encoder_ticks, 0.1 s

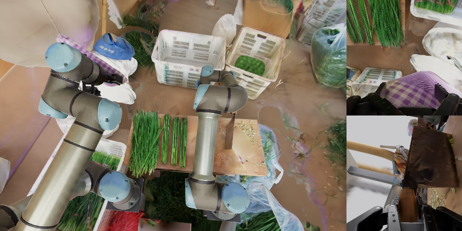R joints 88 -27 58 -24 -135 83, 512 -328 91, -74 -67 8, -20 11 -97, 33. L joints 73 -127 112 -104 -82 -15, 375 313 438, 51 0 -86, -1 100 0, 88. Camera -127 2 1028, 52 3 -85, 8 -100 1
3046,1740,2702,1772,514,2987,33,2875,603,3317,862,1116,1879,88

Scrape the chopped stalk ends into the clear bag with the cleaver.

3013,1721,2738,1756,480,2993,0,2875,603,3317,862,1116,1879,88
